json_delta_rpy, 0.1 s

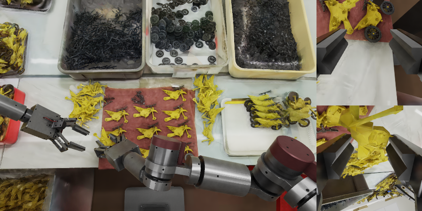R 385 163 94, 37 55 -75, -51 79 33, 40. L 385 241 95, -27 -58 -77, -95 4 30, 51. Camera 282 -30 820, 31 -1 -95, -2 -100 0

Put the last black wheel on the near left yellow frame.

{"right": {"position": {"x": -5.1, "y": -0.8, "z": -6.6}, "rotation": {"roll": -2.3, "pitch": -2.9, "yaw": 3.8}, "grip": 0.35}, "left": {"grip": 0.63}}
